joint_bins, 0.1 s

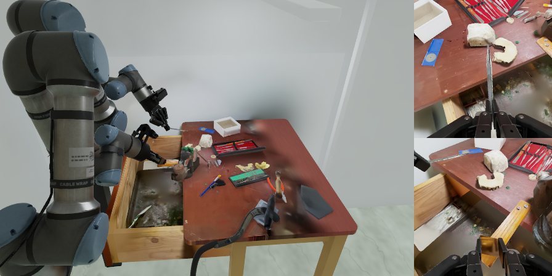R joints -7 -122 -137 25 62 32, 324 178 27, 53 47 -71, 66 -75 0, 27. L joints -27 -71 -158 -39 57 89, 354 381 62, 50 -22 -83, -44 -90 -2, 5. Camera 386 -820 742, 11 84 -53, 99 -12 1

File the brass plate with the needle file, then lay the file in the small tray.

128 128 128 128 128 128 1 122 122 132 124 130 144 1
